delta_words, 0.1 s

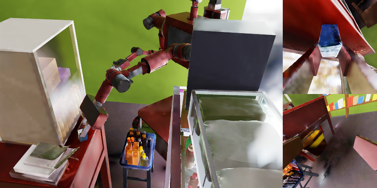R -239 817 1493, -77 35 -53, -43 31 85, 92. L -260 681 703, -50 81 -30, 51 0 -86, 26. Camera 1481, 0 56 83, 100 0 0

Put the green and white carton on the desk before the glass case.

R left 1 down 2 away 1 tipaway 0 close 1 L right 0 open 20
